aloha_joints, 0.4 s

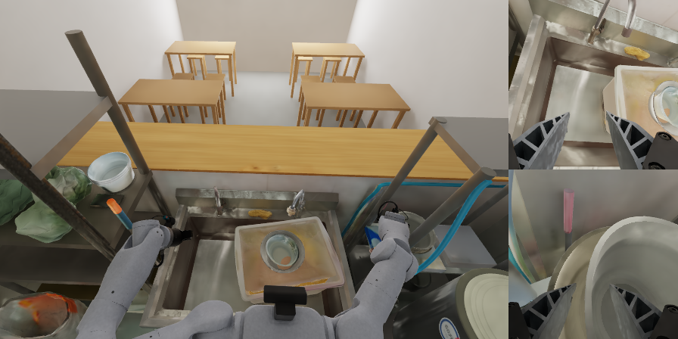R joints 8 -49 -83 -38 154 18 -6, 569 -656 387, 48 -51 -71, -50 -83 26, 35. L joints 50 39 -53 -119 -148 56 15, 321 375 593, 45 -17 -88, 12 -96 25, 40. Camera -112 74 1457, 70 3 -71, 4 -100 0
[0.871, 0.675, -0.921, -2.079, -2.580, 0.977, 0.256, 0.48, 0.144, -0.856, -1.445, -0.657, 2.690, 0.312, -0.112, 0.43]

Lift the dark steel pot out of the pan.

[0.871, 0.675, -0.921, -2.079, -2.580, 0.977, 0.256, 0.49, 0.144, -0.856, -1.445, -0.658, 2.690, 0.312, -0.112, 0.00]
